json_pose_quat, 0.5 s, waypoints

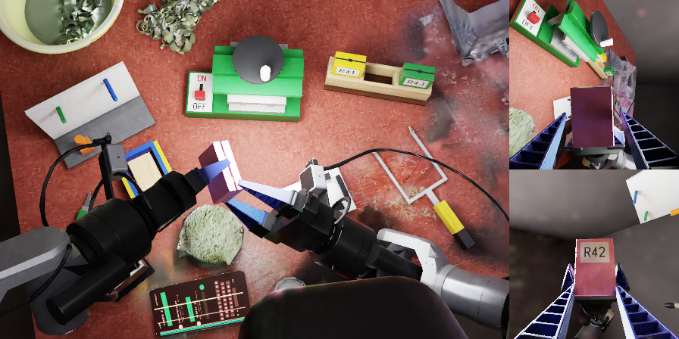R 319 41 202, 53 76 37, -15 51 -85, 54. L 347 72 217, 54 -68 -50, 14 -51 85, 75. Camera 133 36 1120, 23 -3 -97, -12 -99 0
{"right": {"position": [0.319, 0.041, 0.202], "rotation": [0.826, -0.487, 0.275, -0.074], "gripper": 0.054}, "left": {"position": [0.347, 0.072, 0.217], "rotation": [0.454, 0.843, 0.196, 0.213], "gripper": 0.075}}

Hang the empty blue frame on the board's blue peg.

{"right": {"position": [0.315, 0.032, 0.199], "rotation": [0.826, -0.488, 0.272, -0.075], "gripper": 0.013}, "left": {"position": [0.331, 0.109, 0.219], "rotation": [0.408, 0.861, 0.196, 0.231], "gripper": 0.082}}
